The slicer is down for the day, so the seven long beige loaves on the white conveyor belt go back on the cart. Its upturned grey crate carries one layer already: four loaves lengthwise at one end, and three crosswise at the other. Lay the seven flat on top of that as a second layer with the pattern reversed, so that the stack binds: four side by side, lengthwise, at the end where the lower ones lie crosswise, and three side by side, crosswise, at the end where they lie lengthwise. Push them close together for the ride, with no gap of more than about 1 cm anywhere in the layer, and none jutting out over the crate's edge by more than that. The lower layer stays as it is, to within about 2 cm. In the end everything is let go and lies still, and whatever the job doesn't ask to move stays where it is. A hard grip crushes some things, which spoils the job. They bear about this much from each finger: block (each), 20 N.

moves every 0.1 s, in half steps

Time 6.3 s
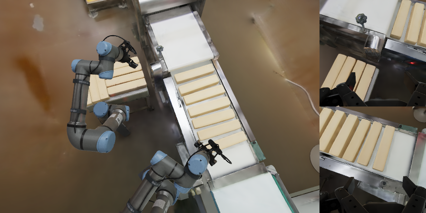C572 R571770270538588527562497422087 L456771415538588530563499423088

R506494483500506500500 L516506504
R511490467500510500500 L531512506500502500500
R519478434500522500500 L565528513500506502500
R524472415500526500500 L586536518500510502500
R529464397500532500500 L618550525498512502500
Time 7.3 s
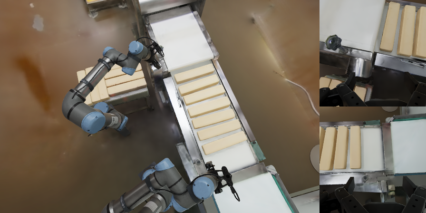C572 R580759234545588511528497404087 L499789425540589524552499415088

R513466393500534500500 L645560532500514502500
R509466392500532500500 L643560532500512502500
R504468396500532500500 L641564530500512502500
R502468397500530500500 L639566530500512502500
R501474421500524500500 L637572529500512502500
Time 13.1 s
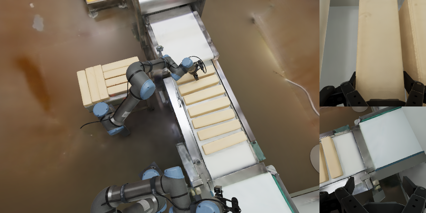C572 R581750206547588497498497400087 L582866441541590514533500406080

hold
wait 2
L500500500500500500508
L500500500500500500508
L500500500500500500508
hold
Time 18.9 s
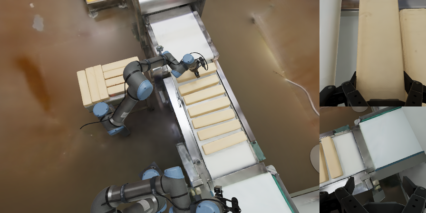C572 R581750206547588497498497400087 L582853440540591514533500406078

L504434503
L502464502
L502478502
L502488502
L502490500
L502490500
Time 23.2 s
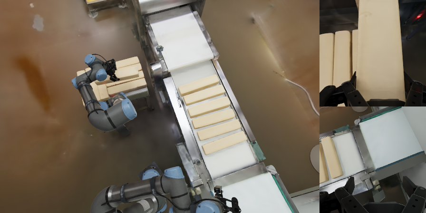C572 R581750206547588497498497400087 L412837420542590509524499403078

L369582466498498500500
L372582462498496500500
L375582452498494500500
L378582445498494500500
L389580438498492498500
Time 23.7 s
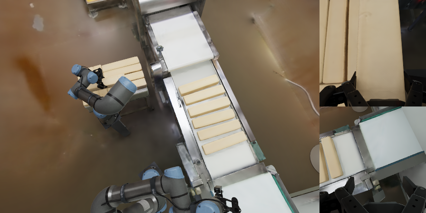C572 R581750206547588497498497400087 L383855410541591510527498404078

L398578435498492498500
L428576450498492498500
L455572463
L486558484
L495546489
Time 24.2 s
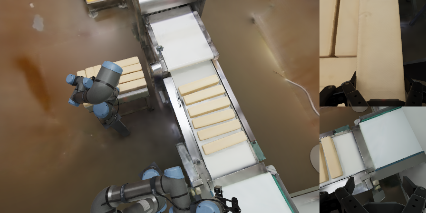C572 R581750206547588497498497400087 L369870402541591511531498405078

L502534498
L505532497
L504520499
L506512499
L504502499
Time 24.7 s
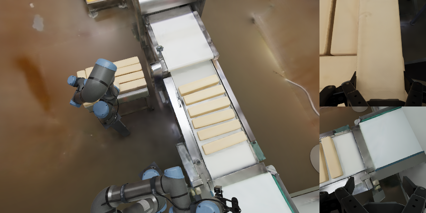C572 R581750206547588497498497400087 L369875402541591511531498405078

L504502499
L504502499
L504502499
hold
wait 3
L500500500500500500510
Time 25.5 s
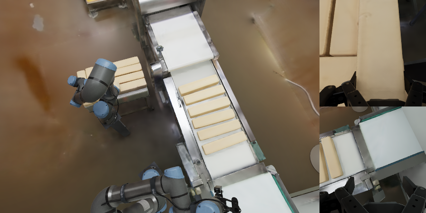C572 R581750206547588497498497400087 L370875402541590511531497405078

L500500500500500500510
L500482500500500500510
L500466500
L498430502
L498408502
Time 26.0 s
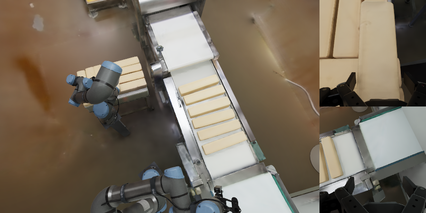C572 R581750206547588497498497400087 L370870401542590511531497405087

L507374509
L520362517
L546360535502504500500
L562370545502506500500
L593398555502508500500
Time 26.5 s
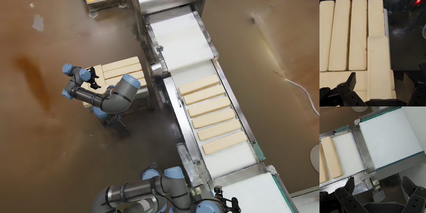C572 R581750206547588497498497400087 L377841406542590511529498404087

L611418560502508502500
L633450557502508502500
L640464554502506500500
L646486543
L651494535502504500500
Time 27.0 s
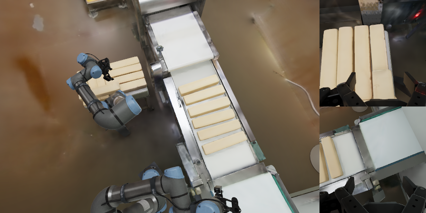C572 R581750206547588497498497400087 L409829419542590510524499403087

L654500526
L655500520
L656500512
L655502505
L658502500500498500500
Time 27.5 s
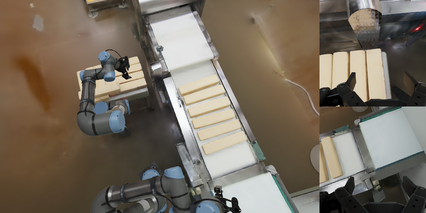C572 R581750206547588497498497400087 L443829423542590510523500403087

L656502498
L656498496500496500500
L654498493
L655498489500494500500
L655500489
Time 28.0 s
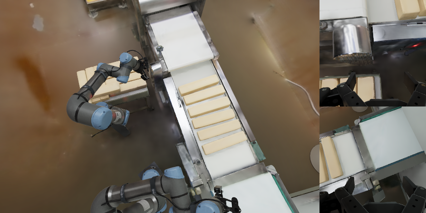C572 R581750206547588497498497400087 L475829422542590511526500403087

L655500487500494500500
L655500487
L656498485500494498500
L656498485
L656500485500494500500
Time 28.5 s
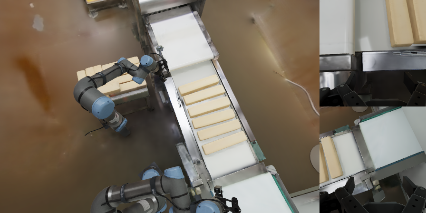C572 R581750206547588497498497400087 L513829418542590513530499405087

L656500485
L656502485500496500500
L655504487502496500500
L657510490
L656512494500496500500
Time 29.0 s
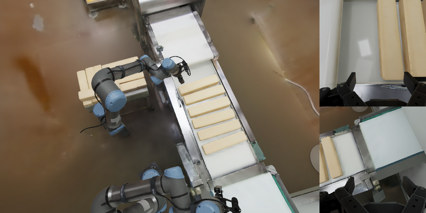C572 R581750206547588497498497400087 L548829416541590514533500405087

L654522495
L654528499
L647546502
L643556506500498500500
L608574507
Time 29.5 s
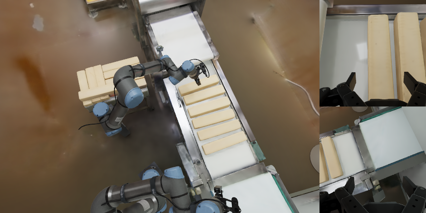C572 R581750206547588497498497400087 L581838416541590514534499406087

L582580505
L540570504
L522552501
L504526501
L502516498
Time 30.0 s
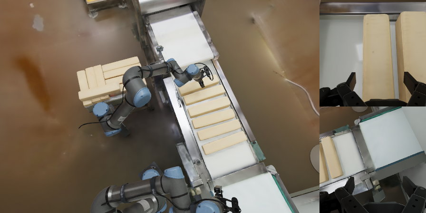C572 R581750206547588497498497400087 L588850417541590514534499406087

L500504498
hold
hold
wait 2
L502520500
L502538502
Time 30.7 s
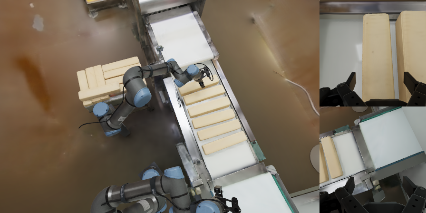C572 R581750206547588497498497400087 L589850417541590515534500406087

L502554502
L500556502
L500554500
L500550500
L500544500
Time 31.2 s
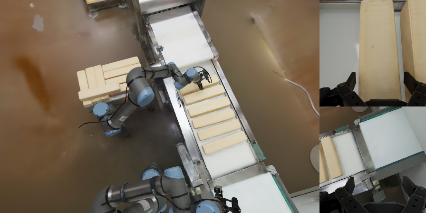C572 R581750206547588497498497400087 L589862417541590515534500406087

L500540500
L498524500
L498512500
hold
hold
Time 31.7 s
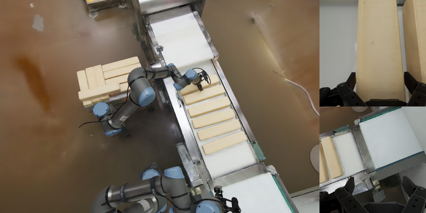C572 R581750206547588497498497400087 L589867417541590514534500406087

hold
L500500502502500500491
L500498502502500500491
L500498500500500500491
hold
hold
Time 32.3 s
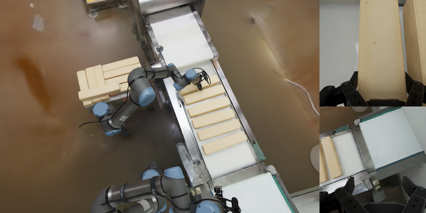C572 R581750206547588497498497400087 L589867417541590515534500406079

hold
L500490500
L500478500
L500458500
L504436503
L504414503
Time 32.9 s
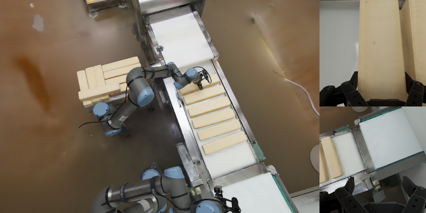C572 R581750206547588497498497400087 L588863417540590514534499406079

L504404503
L504414503
L504434503
L504464503
L504478503
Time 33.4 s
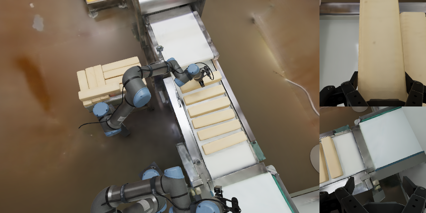C572 R581750206547588497498497400087 L588848417540590514534499406079

L504488503
L502490502
L502490502
L502492502
L502494500
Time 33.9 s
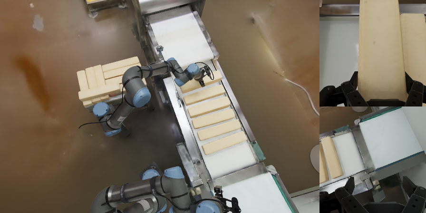C572 R581750206547588497498497400087 L589847417541590514534500406079

L502496500
hold
hold
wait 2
L498484500
L498466500
